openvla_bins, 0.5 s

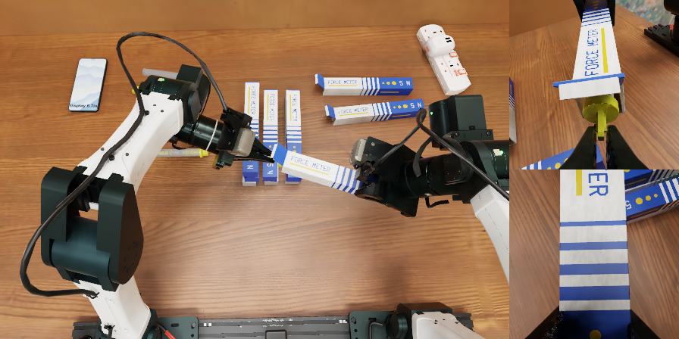R 196 28 635, -48 14 87, 31 -90 31, 32. L 24 -24 659, 92 33 20, -31 94 -15, 7. Camera 801, -1 -34 -94

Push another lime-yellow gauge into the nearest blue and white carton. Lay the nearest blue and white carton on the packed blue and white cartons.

128 128 128 127 128 128 78 135 126 127 129 131 127 6
